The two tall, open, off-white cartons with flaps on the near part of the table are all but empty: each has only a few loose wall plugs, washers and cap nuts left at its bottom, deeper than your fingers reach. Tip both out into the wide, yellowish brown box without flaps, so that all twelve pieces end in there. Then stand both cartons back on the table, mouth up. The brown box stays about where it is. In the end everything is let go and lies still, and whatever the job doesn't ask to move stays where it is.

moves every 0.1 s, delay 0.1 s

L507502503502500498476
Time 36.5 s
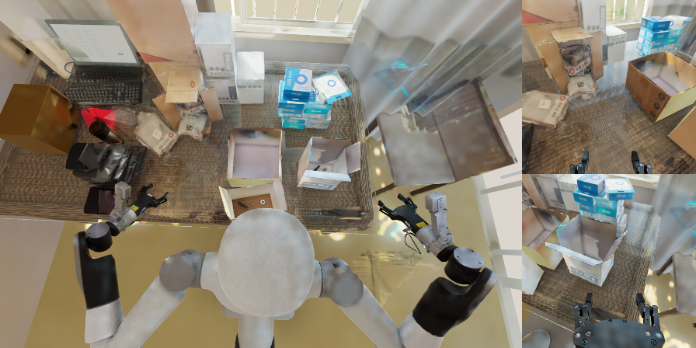C572 R613694290475558577595499531070e608699177 L398724304535558573590502455069e397691180

L513504506504501496476
L524507511507502492485e506531503
L531509516510503489500e506537506
L539508525512507486500
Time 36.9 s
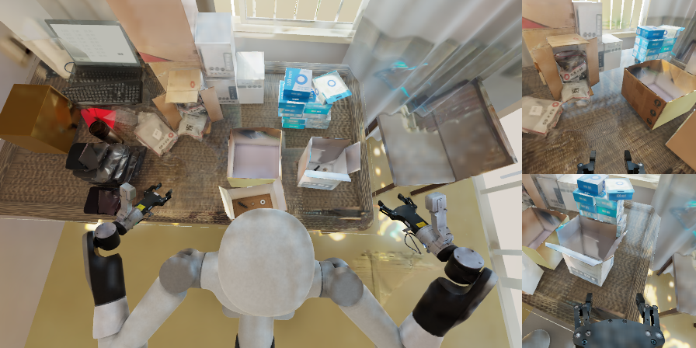C572 R613694290475558577595499531070e608699177 L405726307541550577589498454046e398697181

L543511529511510485500
L545511534509513485500
L546510536508515486500
L547507537506517489500
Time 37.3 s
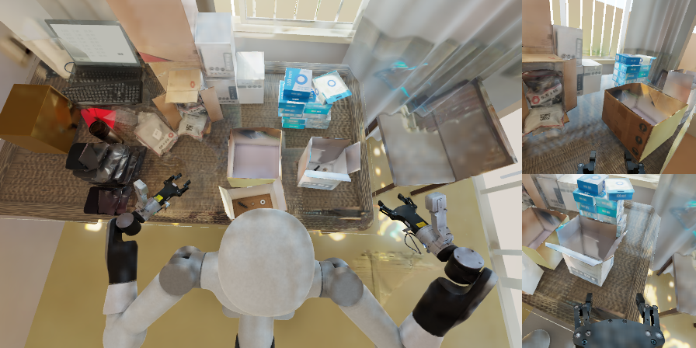C572 R613694290475558577595499531070e608699177 L423730320561526574579489439046e392706193

L548504537504518491500
L551497533501519497500
L552493529499519502500
L550487520497517508500
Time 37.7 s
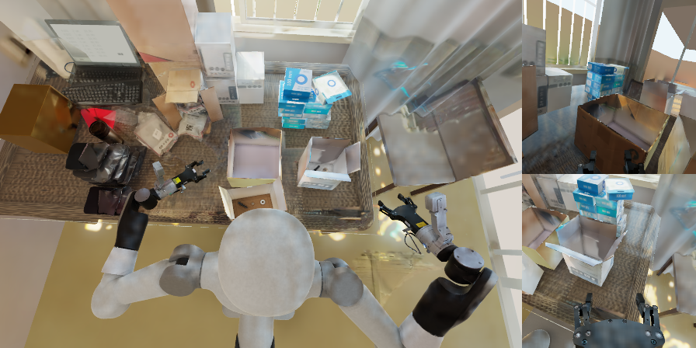C572 R613694290475558577595499531070e608699177 L444731333581517557559483421046e380706218

L548484512496515513500
L544480503496513516500
L538478499496511517500
L539474495498511516500
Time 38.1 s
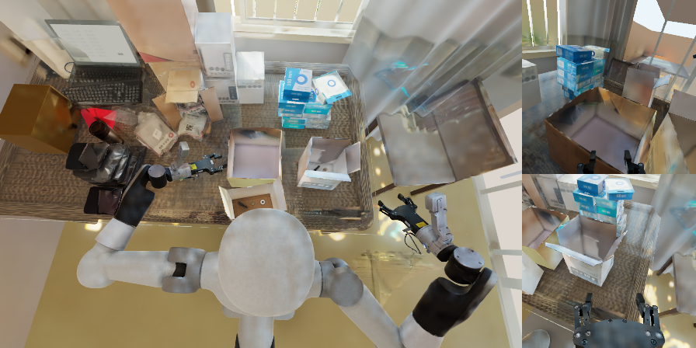C572 R613694290475558577595499531070e608699177 L462727337585538537545485412046e375697241

L544472490498512516500
L545474483499513518500
L546476477500514519500
L539484473500512517500
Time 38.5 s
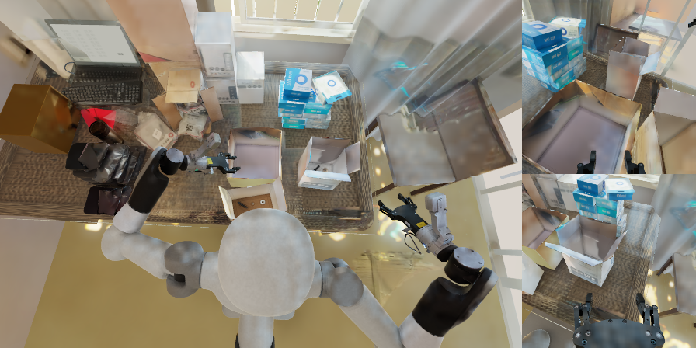C572 R613694290475558577595499531070e608699177 L478720331576562520533490406046e382703259

L532490472501511515500
L522498472502509513500e500453521
L512503474503506512500
L505507476503504511500
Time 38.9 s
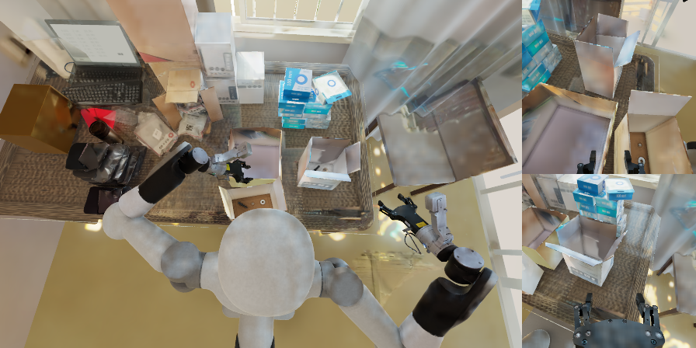C572 R613694290475558577595499531070e608699177 L490718319563577510521495402046e386693274

L503508477503504510500
L500507483503503507500
L499505488503502505500
L499503494
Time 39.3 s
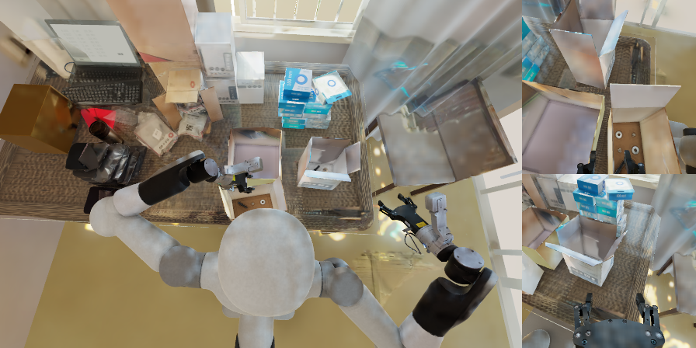C572 R613694290475558577595499531070e608699177 L492721311555583509517500401046e386682275

hold
hold
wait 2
L501508501
L502515502499499500500
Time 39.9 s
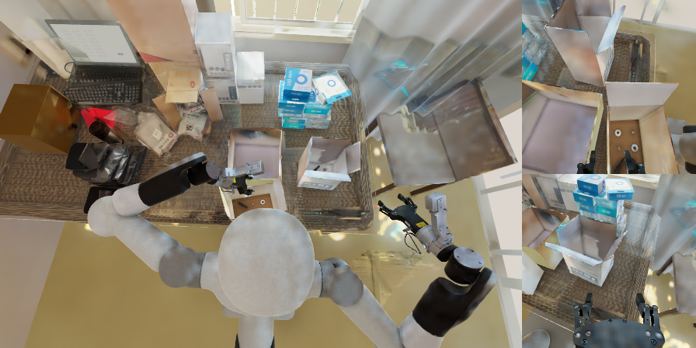C572 R613694290475558577595499531070e608699177 L492721309553584510516501401046e386680275

L502523500498499500489
L502527499499500500489e498500498
L501525498499501500480e498496497
L499519499500500500485
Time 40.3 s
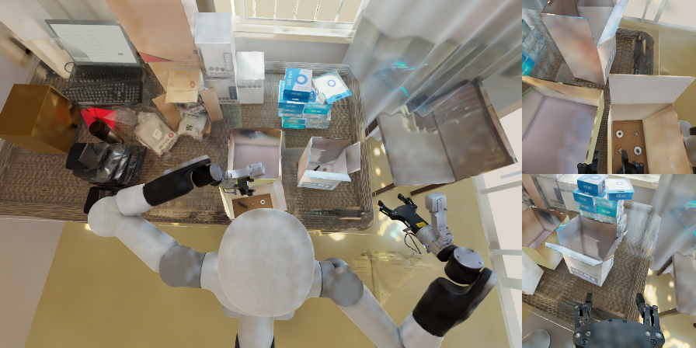C572 R613694290475558577595499531070e608699177 L493731310553584510517501401034e386682275

L500512500500500500487
L500508499499500500494
L500504499
L500503500e500491500
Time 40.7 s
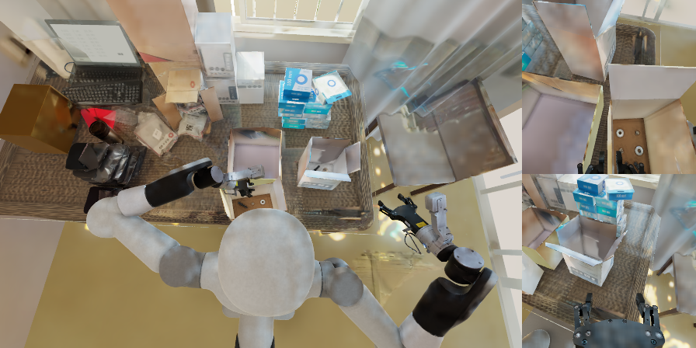C572 R613694290475558577595499531070e608699177 L493735310553584510517501401019e385682274

L500501501500500500482e500490500
L499499502501500500482
L500499501500500500492
hold
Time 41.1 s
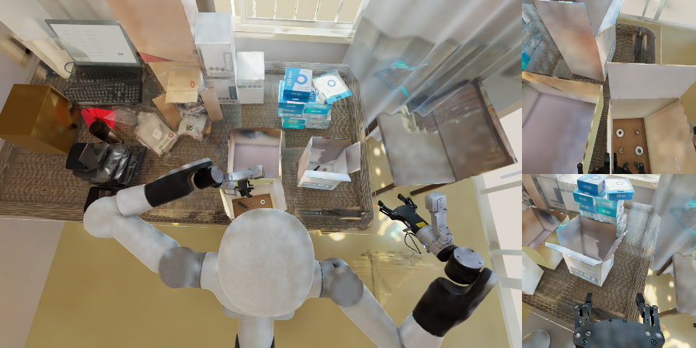C572 R613694290475558577595499531070e608699177 L492736310553584509517500401003e385680274

hold
hold
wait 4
L501494500501500499499
L502489501
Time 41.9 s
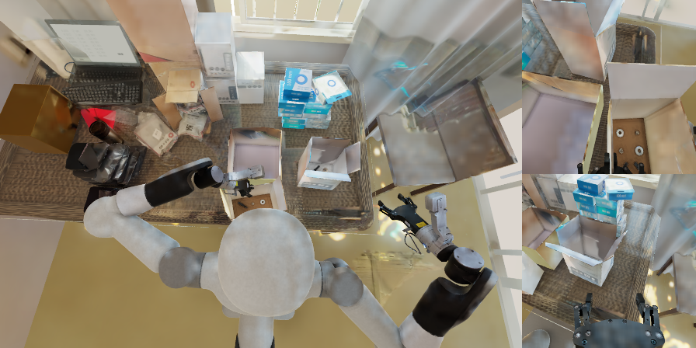C572 R613694290475558577595499531070e608699177 L493736310553584509517500401003e385679274

L501476502
L500467501
L501463503
L501463503e502479500
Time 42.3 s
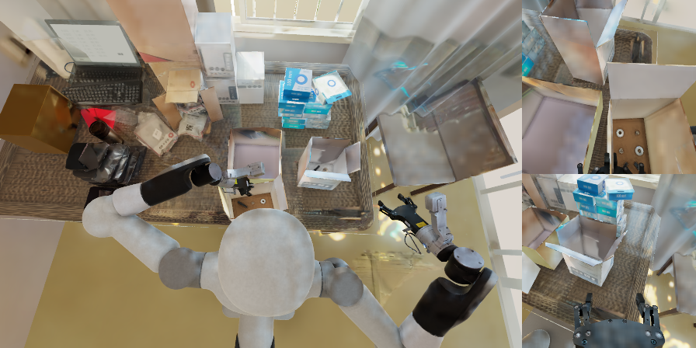C572 R613694290475558577595499531070e608699177 L493726309553584509517500401003e385676274

L501472502e501479498
L499481503
L499491501
L500497501
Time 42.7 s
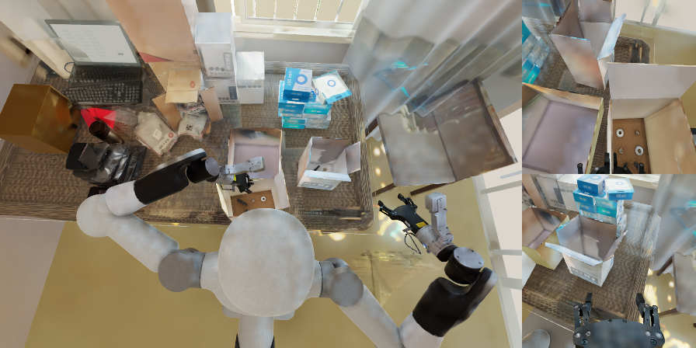C572 R613694290475558577595499531070e608699177 L493716310554584510517501401003e386670274

hold
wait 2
L500492497502501498499
L501485493503502497499
L501473489505503494499
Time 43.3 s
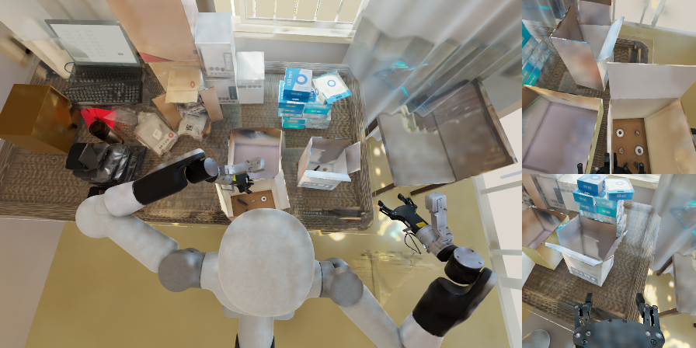C572 R613694290475558577595499531070e608699177 L493714309555583510516502401003e385670273

L502464485507505492499
L502452489512505489499e486495474
L503444494515505487499e487497473
L503442506519505487499
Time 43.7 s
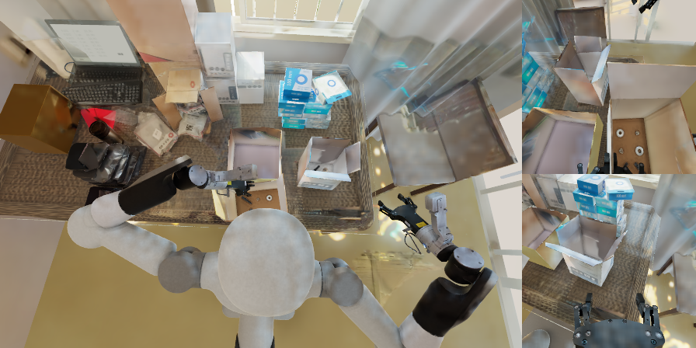C572 R613694290475558577595499531070e608699177 L494698304567573515509512401003e381669265

L504443517523504487499
L504452527523501487499
L505461534523500487499
L505476539523499487499
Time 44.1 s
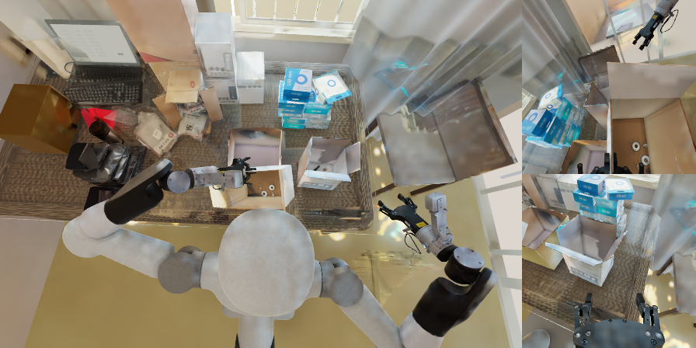C572 R613694290475558577595499531070e608699177 L497676312580551532509543410003e378670259

L505486542522499488499
L506502542521499488499e500519504
L506511544521498487499e501522508
L505524541519498487499
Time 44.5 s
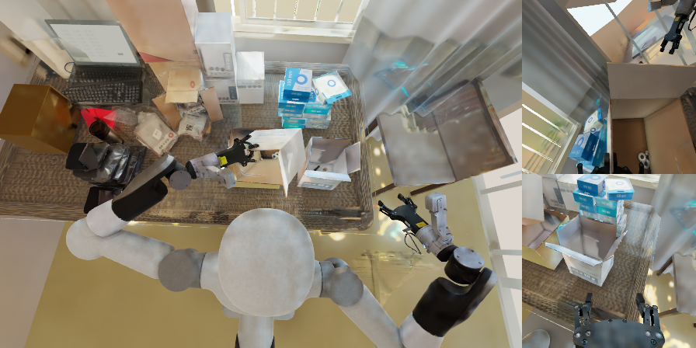C572 R613694290475558577595499531070e608699177 L500669330586520547521570432003e378676259

L505530539519498488499
L503537536519499488499
L501540534519499487499
L496544529519499488499
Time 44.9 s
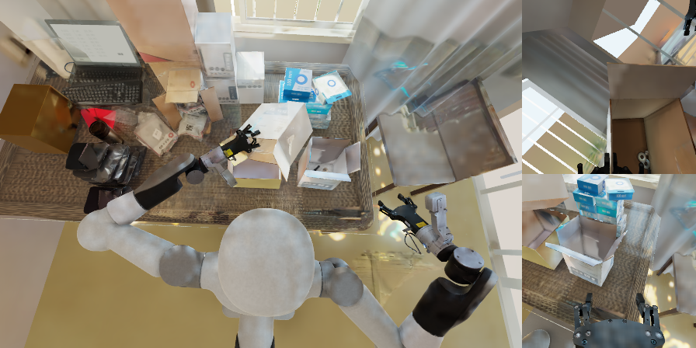C572 R613694290475558577595499531070e608699177 L500678346585486550538583460003e381685266

L493544523520499488499e521542522
L486537514520499489499e520543515
L480530506520499489499
L477516496522499489499
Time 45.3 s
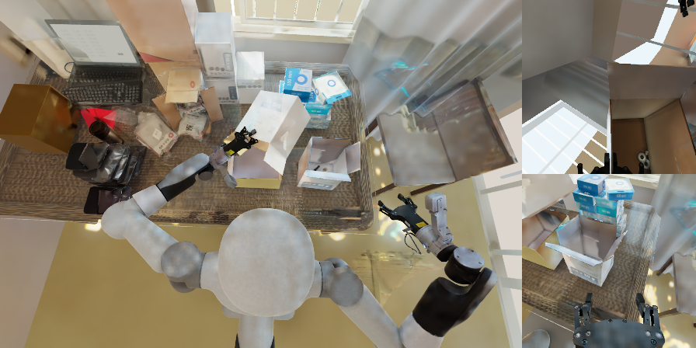C572 R613694290475558577595499531070e608699177 L496692353580456541553584489003e388699274

L478508488522499490499
L482497485521499491499
L487491485519499492499
L492487486516499493499e509519498
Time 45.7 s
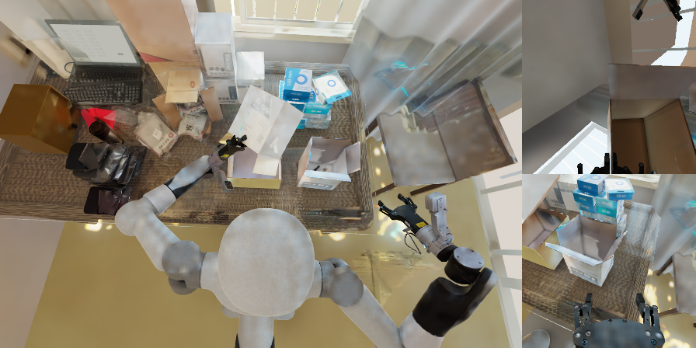C572 R613694290475558577595499531070e608699177 L487694348572434523564575516003e394708277

L495487489513499494499e509519496
L495490493508499495499
L498493495505499497499
L499496497503500498499
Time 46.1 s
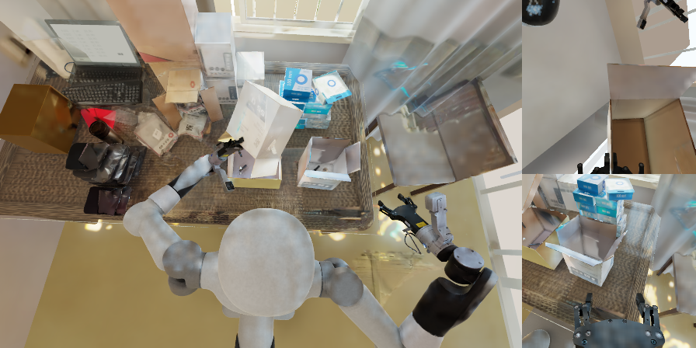C572 R613694290475558577595499531070e608699177 L485689344567427512568567529003e397713277

L500498499e502506498
Le501505497
hold
hold
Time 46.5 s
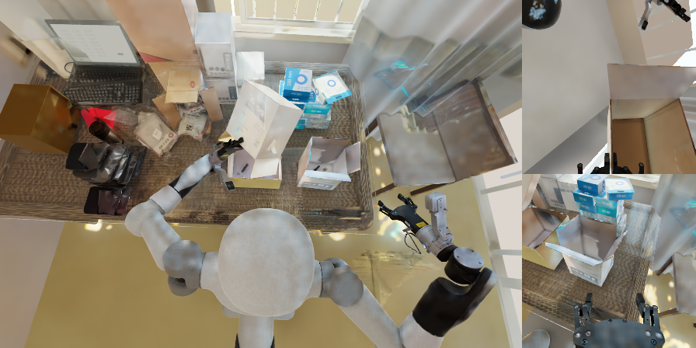C572 R613694290475558577595499531070e608699177 L485688343566426511569566530003e397714276

hold
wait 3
L501498499497500501499
L503496499494500503499
L504493498489501505499
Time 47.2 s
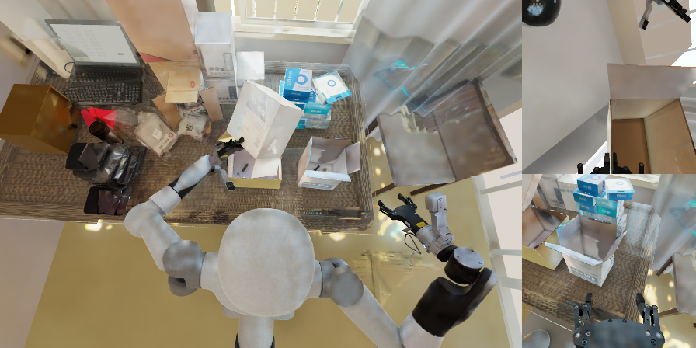C572 R613694290475558577595499531070e608699177 L486688343566426512569567529003e397714276

L506491499486501506499e481491483
L508489498483502509499e478487480
L509488498480502510499
L509486495479501511499
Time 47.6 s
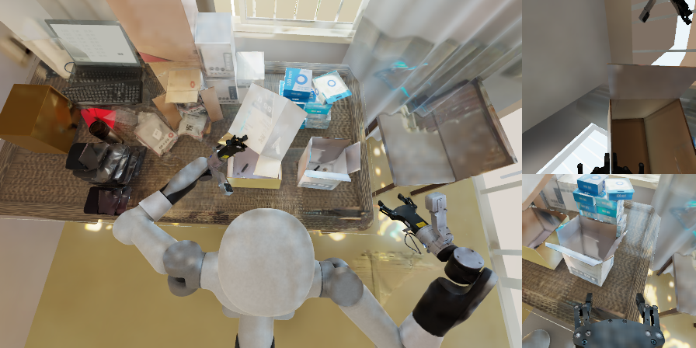C572 R613694290475558577595499531070e608699177 L490685344575440529561579508003e389708269

L511485495478501511499
L510484491478502512499
L508483487478502512499
L504480481479502512499
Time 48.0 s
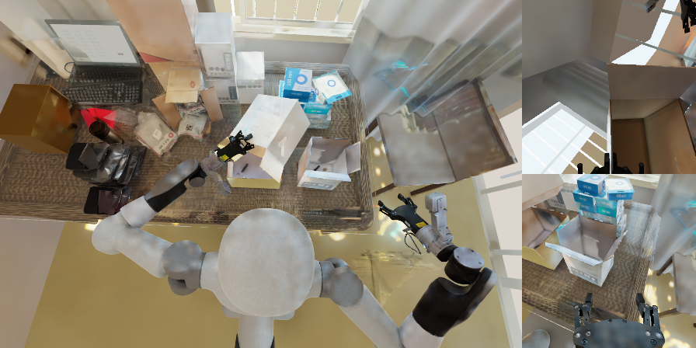C572 R613694290475558577595499531070e608699177 L494680343583467544547585476003e381697262

L503479476479503512499
L500478470479502511499e490479478
L498478465479502511499e492483480
L496481461479503511499
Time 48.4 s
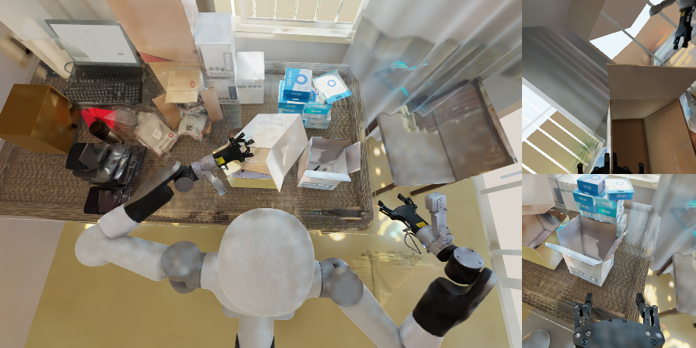C572 R613694290475558577595499531070e608699177 L495674332588498547531577445003e376687254

L494483460479502511499
L493489461479501511499
L493494462479502511499
L494505467479502511499
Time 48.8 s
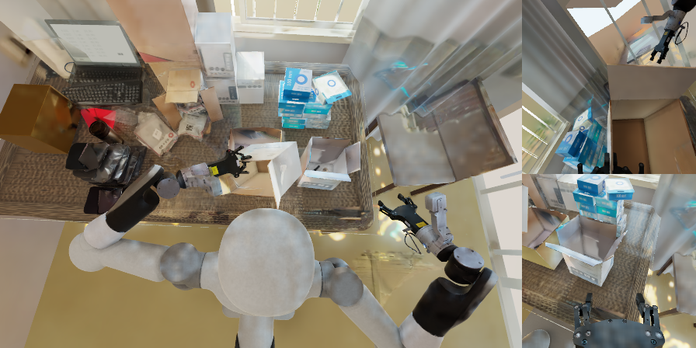C572 R613694290475558577595499531070e608699177 L493670316587529539518556419003e375682251

L495513472479502511499
L497530479478501512499
L499543486478501512499
L501556493480500512499e510511523
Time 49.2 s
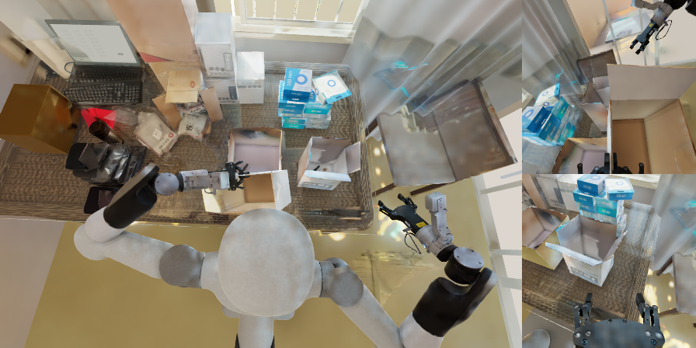C572 R613694290475558577595499531070e608699177 L491678306581552527510533406003e376681257

L501562500482499513499e511513523
L502565501485500513499
L502566505488499513499
L501559506490499512499
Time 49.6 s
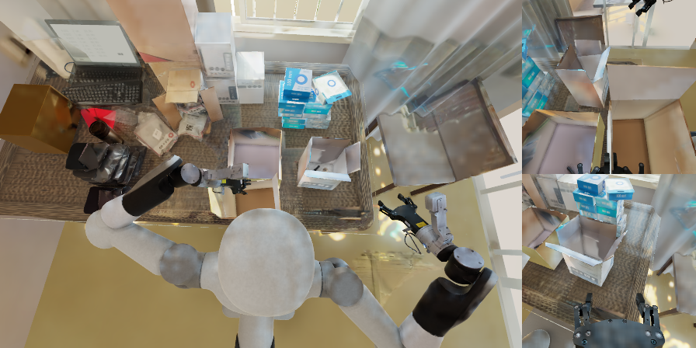C572 R613694290475558577595499531070e608699177 L491706306567573512507509401003e381685267

L501552506493499511499
L501542504496499508499
L501536504497499507499
L500529502497499504499
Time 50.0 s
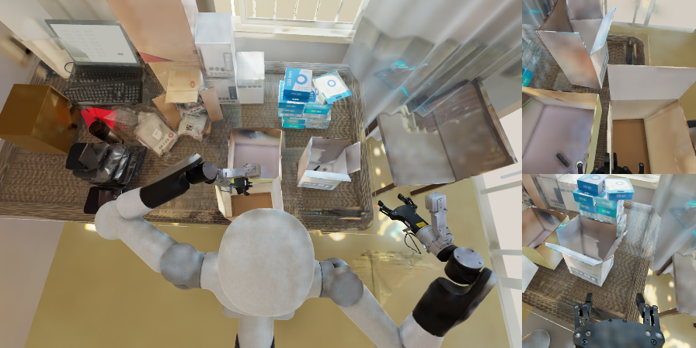C572 R613694290475558577595499531070e608699177 L491724309557582507509503400003e385689273

L500523498e498498498
L499518498e496494496
L497513500
L499508499
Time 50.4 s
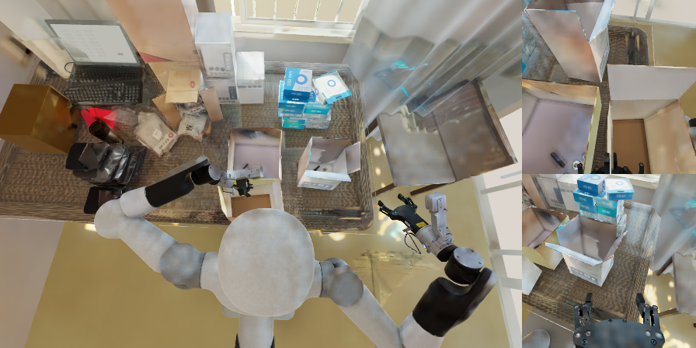C572 R613694290475558577595499531070e608699177 L492734310554584506509501400003e386689274

L499506499
L499504499
L498503499e498494499
L498502499e498494499
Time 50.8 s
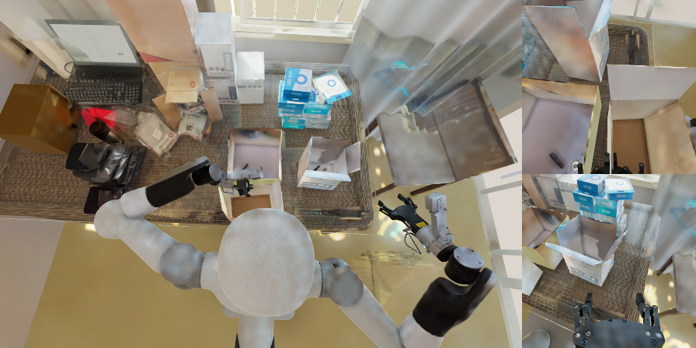C572 R613694290475558577595499531070e608699177 L492735310555584506509501400003e385689274

L498502499
L498502499
L498502499
L499502499
L499502499
L499502499
hold
L499501499500500501514
L499501499500500501512
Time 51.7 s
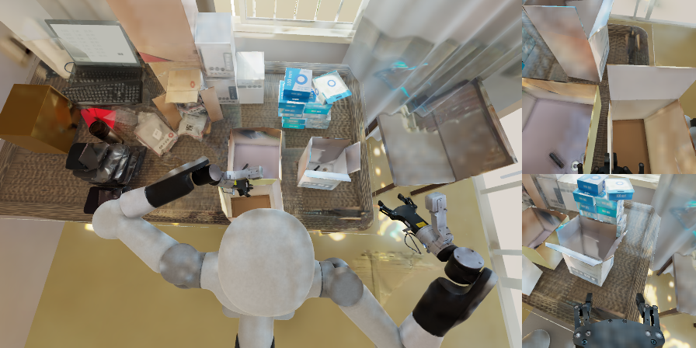C572 R613694290475558577595499531070e608699177 L491736310554584506509501400004e385688273

L501500500500500500509
hold
hold
hold
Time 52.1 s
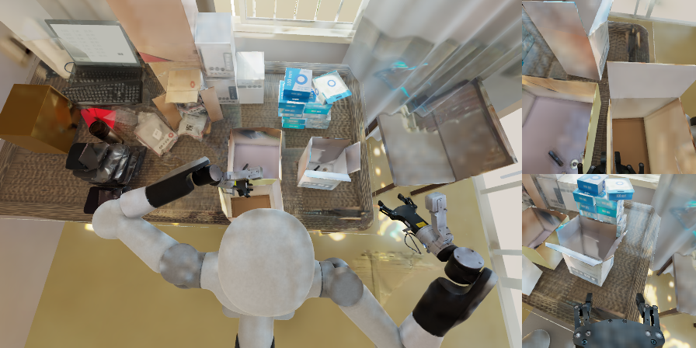C572 R613694290475558577595499531070e608699177 L491736309554584506510501400014e385687273

hold
L499492501
L497486501
L493475504501500500521
L491467507500500500521
L489461515501499500527
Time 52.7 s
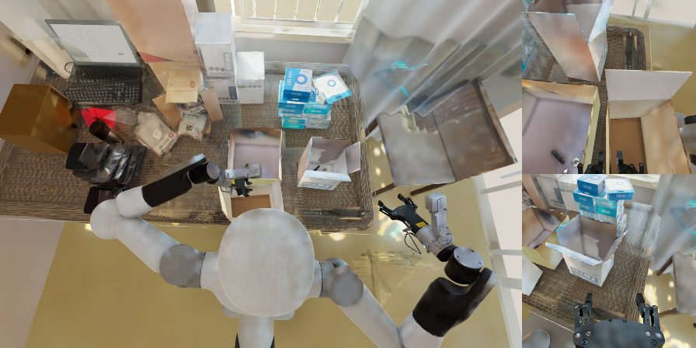C572 R613694290475558577595499531070e608699177 L490729309554584505508500400027e385684273

L489459519501499500517
L490465518501499500510e500476499
L492473515e500478499
L493481511
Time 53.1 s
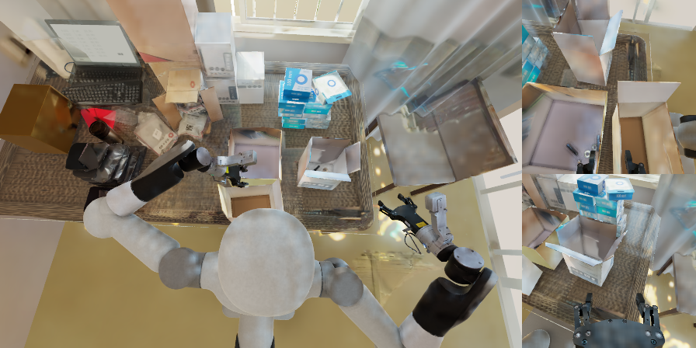C572 R613694290475558577595499531070e608699177 L486714315554584505509500400049e385677274

L495487508
L498495504
hold
hold
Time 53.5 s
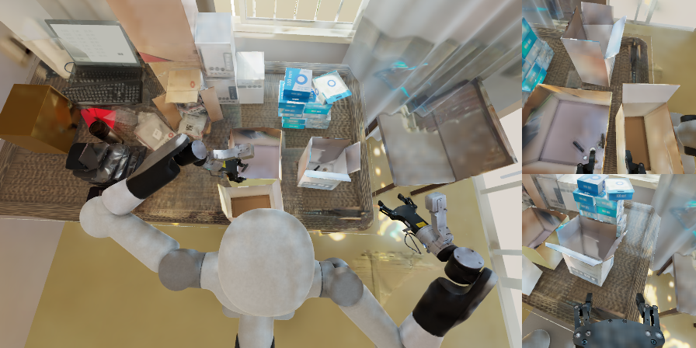C572 R613694290475558577595499531070e608699177 L484709318554584506509501400049e385673274

hold
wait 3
L507497500500501498521
L514495501500503496521
L526491503499505494513
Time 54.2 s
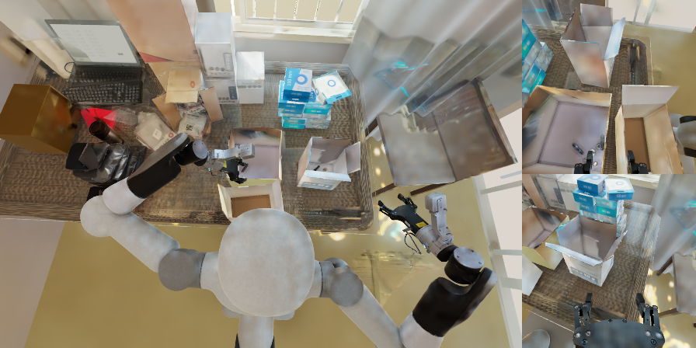C572 R613694290475558577595499531070e608699177 L486709318555583505508501400062e386673275

L536487504499506493500
L546485504499506492500
L552484504498506491500e529497529
L557485503498505491500e534499530
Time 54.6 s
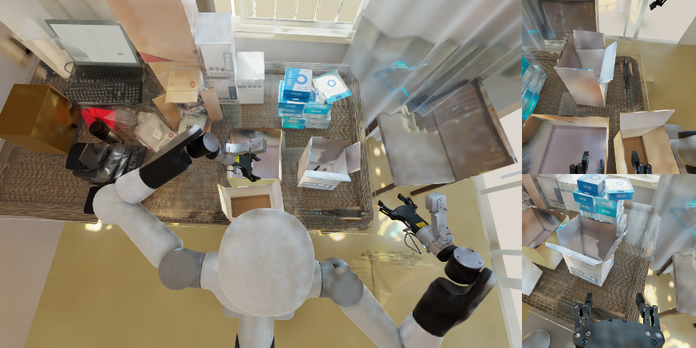C572 R613694290475558577595499531070e608699177 L502704320564576499500498400069e394674284

L559487504499504492500
L562488502499504491500
L563490501499504491500
L562497500498503491500
